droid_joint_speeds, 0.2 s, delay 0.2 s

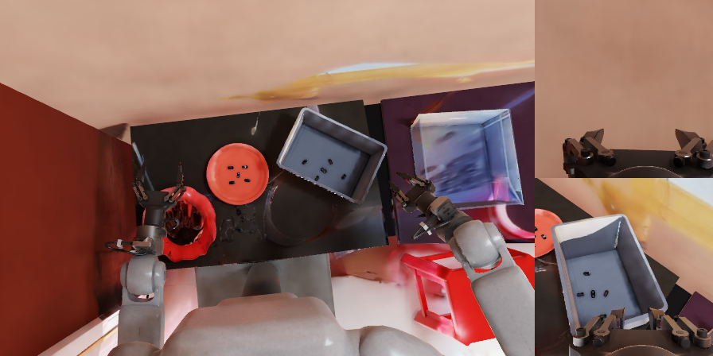R joints 16 -30 -76 126 48 -21 -23, 319 -390 291, 52 26 -81, 61 -78 15, 31. L joints 98 -74 -34 -129 -10 17 2, 418 210 319, 96 -15 -26, -16 -99 -1, 89. Camera 273 -44 1408, 7 -1 -100, -10 -99 0

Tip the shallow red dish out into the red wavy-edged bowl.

[-0.04, 0.09, -0.07, 0.07, -0.14, 0.06, 0.15, 0.67, 0.00, 0.00, 0.00, 0.00, 0.00, 0.00, 0.00, 0.00]
